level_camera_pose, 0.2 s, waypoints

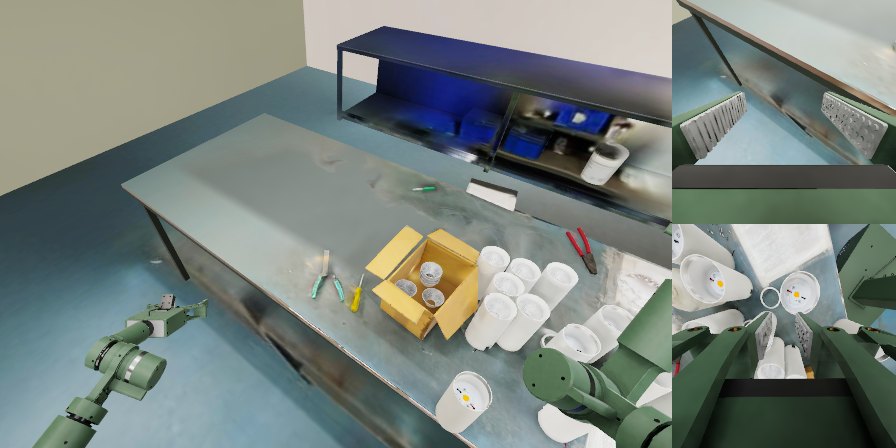R 563 639 261, 0 100 0, -89 0 -45, 30. L -415 802 494, 1 69 72, 100 -1 0, 85. Base. Head 0 45. Camera 908, 0 70 71, 100 0 0
R641660315500600500411500455030 L396700373501569572600499500085 B500500500 E500500

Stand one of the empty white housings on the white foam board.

R641660315500600500411500455032 B509502510
